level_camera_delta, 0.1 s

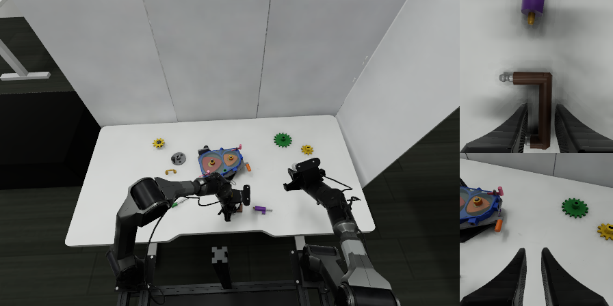R 203 761 432, -32 54 78, 93 0 38, 13. L -13 951 368, 18 98 0, -3 0 -100, 25. Camera 970, -2 83 56, 100 2 0

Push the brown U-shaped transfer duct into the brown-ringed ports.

R500500500500500500499 L500505498498499500496
